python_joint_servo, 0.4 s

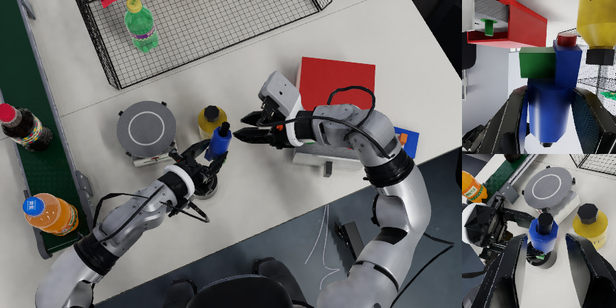R joints -62 -58 14 3 82 73 23, 331 -83 204, 37 78 -50, 71 -59 -39, 31. L joints -56 50 -48 -16 109 -30 -5, 326 -33 137, 52 -77 -37, 82 57 -4, 32. Camera 78 4 941, 28 -7 -96, -25 -97 0
right.servo_j([-1.084, -1.005, 0.243, 0.056, 1.433, 1.269, 0.397])
right.gripper.move(0.031)
left.servo_j([-0.979, 0.877, -0.829, -0.278, 1.897, -0.520, -0.089])
left.gripper.move(0.032)

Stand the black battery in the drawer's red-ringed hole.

right.servo_j([-1.030, -0.874, 0.257, 0.026, 1.413, 1.177, 0.280])
right.gripper.move(0.032)
left.servo_j([-0.980, 0.877, -0.826, -0.279, 1.897, -0.519, -0.089])
left.gripper.move(0.000)
